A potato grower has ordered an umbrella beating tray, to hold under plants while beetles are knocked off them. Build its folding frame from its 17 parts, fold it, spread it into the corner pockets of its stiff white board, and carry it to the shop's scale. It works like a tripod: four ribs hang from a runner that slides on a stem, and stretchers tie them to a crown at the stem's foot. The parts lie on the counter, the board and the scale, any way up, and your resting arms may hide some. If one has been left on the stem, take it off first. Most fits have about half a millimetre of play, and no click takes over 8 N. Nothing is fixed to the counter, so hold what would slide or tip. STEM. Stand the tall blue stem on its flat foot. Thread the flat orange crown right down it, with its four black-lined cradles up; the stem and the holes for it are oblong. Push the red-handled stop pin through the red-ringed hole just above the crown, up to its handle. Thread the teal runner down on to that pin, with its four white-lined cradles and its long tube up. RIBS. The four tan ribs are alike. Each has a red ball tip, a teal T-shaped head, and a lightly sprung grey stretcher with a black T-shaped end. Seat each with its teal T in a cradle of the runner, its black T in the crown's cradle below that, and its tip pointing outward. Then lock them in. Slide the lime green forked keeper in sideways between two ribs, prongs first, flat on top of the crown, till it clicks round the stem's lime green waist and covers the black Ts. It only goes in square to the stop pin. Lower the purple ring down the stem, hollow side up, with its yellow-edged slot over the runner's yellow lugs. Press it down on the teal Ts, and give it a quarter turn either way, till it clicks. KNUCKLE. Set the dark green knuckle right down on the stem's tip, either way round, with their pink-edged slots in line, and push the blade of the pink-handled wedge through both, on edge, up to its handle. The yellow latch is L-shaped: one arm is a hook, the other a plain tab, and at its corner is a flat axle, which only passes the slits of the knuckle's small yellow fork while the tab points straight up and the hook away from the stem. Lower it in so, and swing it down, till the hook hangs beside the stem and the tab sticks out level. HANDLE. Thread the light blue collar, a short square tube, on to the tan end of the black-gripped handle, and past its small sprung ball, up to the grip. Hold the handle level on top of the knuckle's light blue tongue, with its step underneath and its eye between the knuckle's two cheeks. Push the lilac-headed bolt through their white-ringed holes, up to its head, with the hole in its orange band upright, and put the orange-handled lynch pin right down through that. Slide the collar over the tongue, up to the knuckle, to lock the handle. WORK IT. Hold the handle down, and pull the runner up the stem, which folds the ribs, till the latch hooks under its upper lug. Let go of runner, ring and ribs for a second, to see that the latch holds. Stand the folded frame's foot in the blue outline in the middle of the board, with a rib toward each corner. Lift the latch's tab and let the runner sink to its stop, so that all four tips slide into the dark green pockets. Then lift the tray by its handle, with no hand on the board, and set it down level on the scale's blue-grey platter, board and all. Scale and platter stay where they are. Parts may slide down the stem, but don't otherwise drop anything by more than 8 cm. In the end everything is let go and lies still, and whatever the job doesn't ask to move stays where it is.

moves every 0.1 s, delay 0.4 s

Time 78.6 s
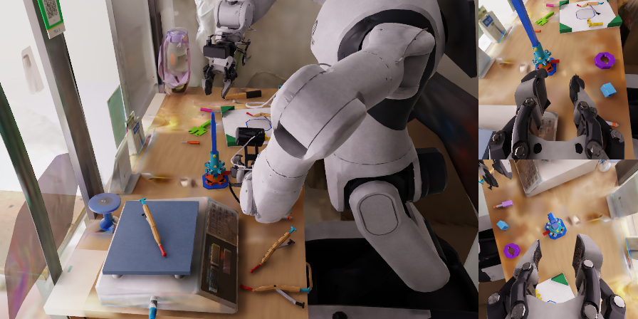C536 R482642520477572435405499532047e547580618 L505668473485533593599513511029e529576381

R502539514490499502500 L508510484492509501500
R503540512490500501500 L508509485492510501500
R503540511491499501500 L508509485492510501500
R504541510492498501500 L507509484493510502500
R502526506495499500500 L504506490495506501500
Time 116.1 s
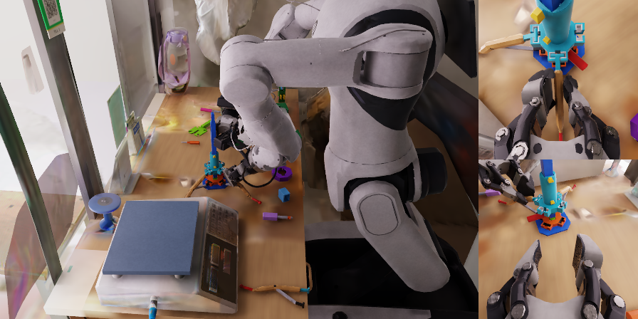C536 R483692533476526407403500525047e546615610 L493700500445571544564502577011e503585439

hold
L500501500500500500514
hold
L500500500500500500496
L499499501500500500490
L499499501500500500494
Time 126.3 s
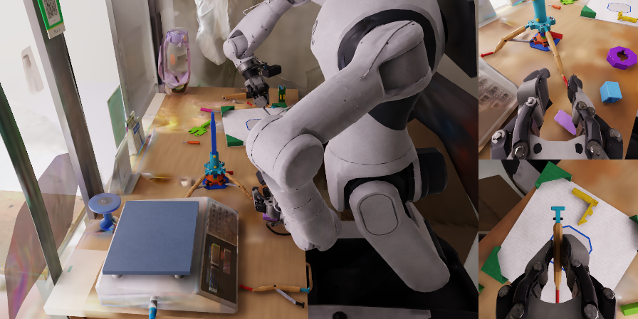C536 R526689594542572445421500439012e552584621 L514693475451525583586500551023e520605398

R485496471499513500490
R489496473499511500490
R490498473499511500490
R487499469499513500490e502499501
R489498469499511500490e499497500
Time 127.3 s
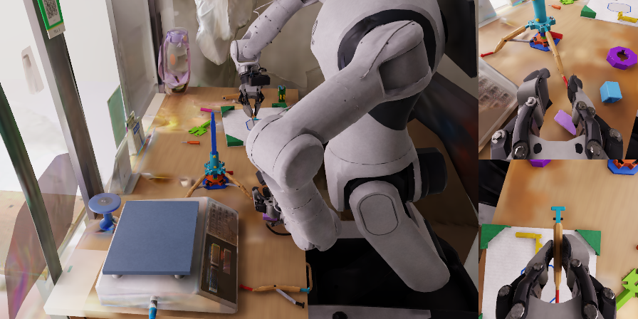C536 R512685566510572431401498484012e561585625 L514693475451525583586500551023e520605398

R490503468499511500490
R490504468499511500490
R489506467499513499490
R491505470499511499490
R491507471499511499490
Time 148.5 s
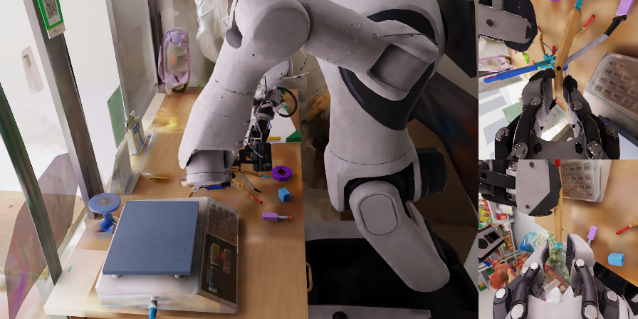C536 R509663469477570433495568573024e523604590 L495668466520565573506574433011e512552413

R498506496
R499503498
R499503497
R499504496
R499505496
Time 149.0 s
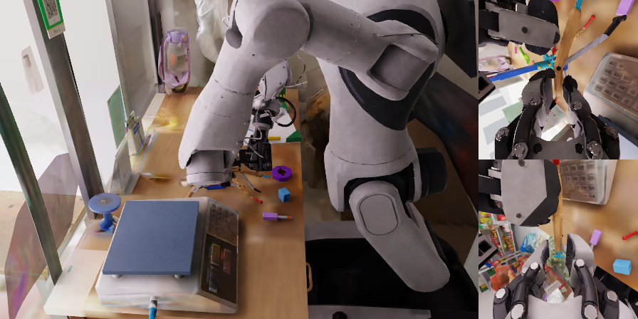C536 R508667465477570433496568573024e521605585 L495668466520565573506574433011e512552413

R500505496
R500504498
R501502499500500500476
R501501500500500500476
R501501500500500500488
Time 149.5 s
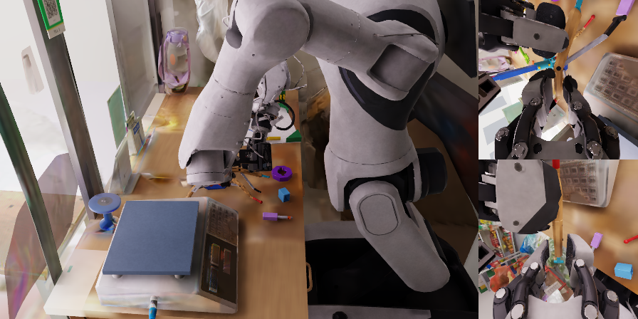C536 R507669463477570433496568573024e521606583 L495668466520565573506574433011e512552413

R501501500500500500489
R501501500500500500489
R501501500500500500489
hold
hold
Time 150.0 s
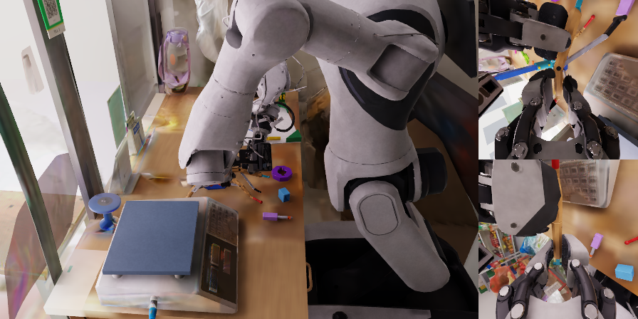C536 R507669463477570433496568573011e521606583 L495668466521565573506574433011e512552413

hold
hold
L500500500501500500516
L500500500501500500516
L500500500500500500512
R499498500
R499498500
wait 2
L498492491
L495484482
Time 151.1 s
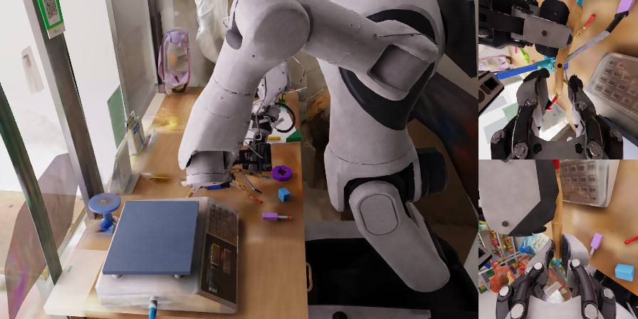C536 R508670463477570433496568573011e521607583 L495668466520565574507574433025e513552412

L492480477
L491480476
L493488485e509495486
L495496495e504500492
hold
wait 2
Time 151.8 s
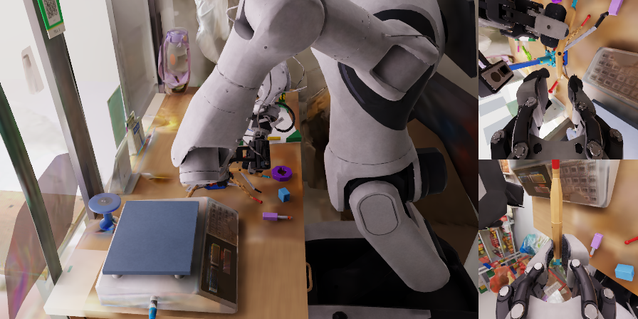C536 R508669463477570433496568573011e521606583 L493660458521565573507574433025e516548408

hold
L498493501499497496500
L496486503498494493500
L490481506497492490500
L487479508496490488500
L481482510496490488500
L479486511496490487500
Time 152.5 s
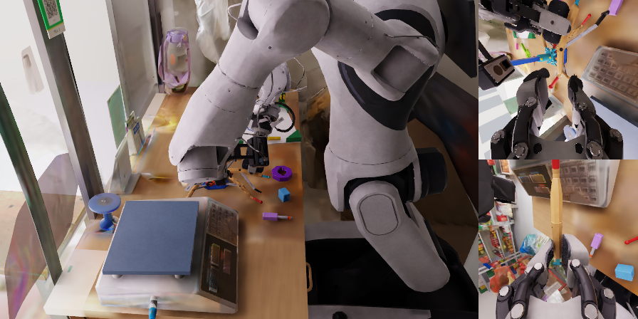C536 R508669463477570433496568573011e521606583 L492658458521565573512573432025e518547406

L477492512496490487500
L477497513496490488500
L476502514495489487500
L476506515495489487500
L476512517496490487500
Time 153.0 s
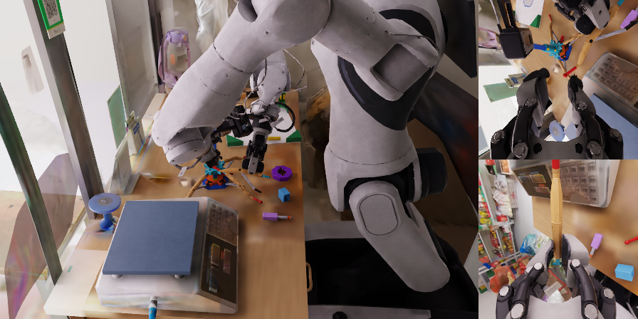C536 R508669463477570433496568573011e521606583 L484649462522564573542562433025e518544409

L477517518496490487500
R501489503501496503490 L480522520496490487500
R502479507502492505490 L483525521496490487500
R499482505501495505490 L491518513497494492500
R498481508503494507490 L494521513497495493500
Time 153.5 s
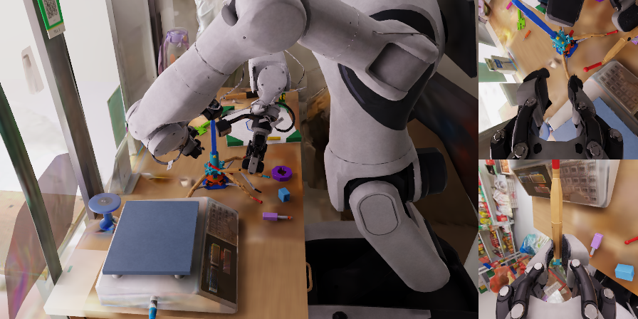C536 R508669463477570433496568573011e521606583 L472651470523565573568543441025e511551417

R500475512505491509490 L491526517497493491500
R498474511504492509490 L495526517497494491500
R498478511505493508490 L498527516497494492500
R498480513506493509490 L498530519497493492500
R497479513506493510490 L501533520497494491500
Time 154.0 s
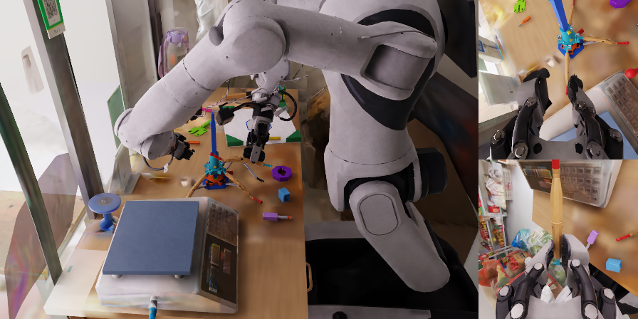C536 R509661466479571433482564574011e520598586 L465661479524564573583525451025e506564425

R497482514507493509490e501464502 L504533519497495492500
R496484514508494509490e502461500 L505533519497494493500
R496484515508494510490 L507533519498494492500
R496483519511493511490 L505520511499497495500
R493481524513494512490 L503508503
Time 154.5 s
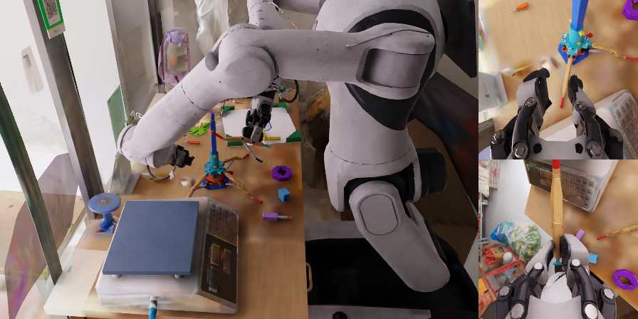C536 R508650473477575438463552577011e520584589 L463675488525564573592509461025e503578432

R489481528513496512490
R488483531513498511490e517454500
R489488524510500508490e515460497
R488492524508503505490
R486495530508506502490
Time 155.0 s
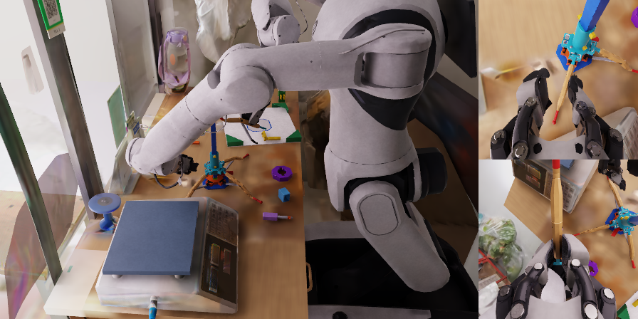C536 R506641483469581450447529580011e523565590 L465684493525564573594500467025e504588436

R484494534508507502490
R489495521504504502490e514479501 Le500499506
R487499521502507499490e513483502 Le500499507
R482502529502511498490 L501502499
R479502531502513497490
